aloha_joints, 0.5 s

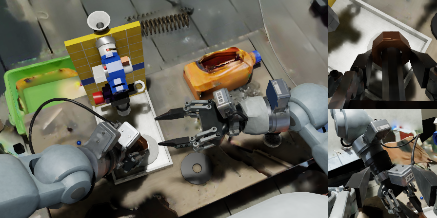R joints 99 -52 -145 117 41 -16 -62, 330 -63 272, 25 97 -5, 95 -25 -19, 56. L joints -36 -52 103 -119 -94 18 -18, 374 -14 91, 25 -48 -84, -89 -45 0, 45. Camera 100 30 984, 35 -15 -92, -39 -92 0
[-0.624, -0.908, 1.793, -2.082, -1.636, 0.322, -0.314, 0.44, 1.735, -0.901, -2.536, 2.046, 0.711, -0.278, -1.084, 0.56]

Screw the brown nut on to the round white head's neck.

[-0.640, -0.984, 1.758, -2.045, -1.750, 0.436, -0.345, 0.00, 1.735, -0.901, -2.536, 2.046, 0.711, -0.278, -1.084, 0.56]
